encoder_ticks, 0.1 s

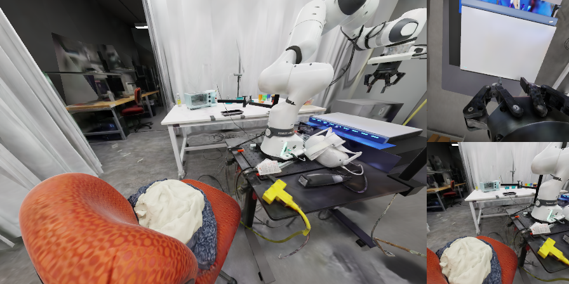R joints -138 33 -43 -86 22 110 -19, 682 102 257, 0 -3 -100, -27 96 -3, 52. Camera -407 -482 373, 14 87 -47, 98 -18 -5
480,2422,1559,1073,2297,3301,1837,52

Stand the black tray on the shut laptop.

553,2282,1533,995,2225,3264,1821,52
